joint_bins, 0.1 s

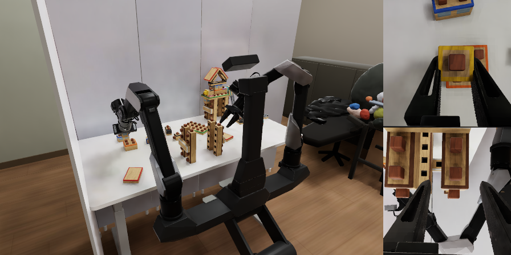R joints 42 90 -57 20 29 143, 191 -55 166, 3 71 -71, -100 4 0, 50. L joints 7 114 -67 -4 -10 10, 476 364 91, 70 -8 -71, -12 -99 0, 31. Camera -638 602 613, 79 -45 -41, -49 -87 0

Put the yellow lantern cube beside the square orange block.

128 128 128 128 128 128 135 124 124 141 119 129 127 0
